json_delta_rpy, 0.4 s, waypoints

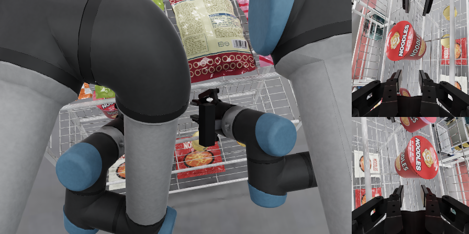R 529 -24 -192, 62 38 -68, 76 -11 64, 30. L 522 127 -183, 61 -40 -68, -76 -8 -64, 30. Camera 129 101 594, 44 -8 -89, -17 -99 0

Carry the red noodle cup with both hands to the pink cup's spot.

{"right": {"position": {"x": 3.5, "y": -2.4, "z": 2.7}, "rotation": {"roll": -1.0, "pitch": -0.5, "yaw": 1.1}, "grip": 0.36}, "left": {"position": {"x": 10.3, "y": -12.4, "z": -5.6}, "rotation": {"roll": 0.1, "pitch": 0.1, "yaw": 0.8}}}
